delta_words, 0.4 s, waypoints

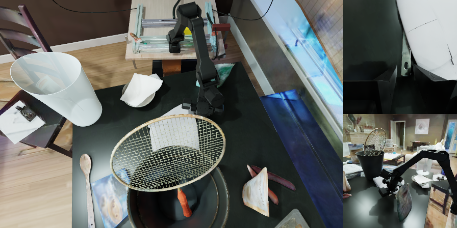R 120 819 379, -8 91 -40, -98 1 21, 29. Camera 834, -2 90 44, 100 2 0

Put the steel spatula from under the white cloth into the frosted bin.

R right 1 down 1 tipaway 0 close 9
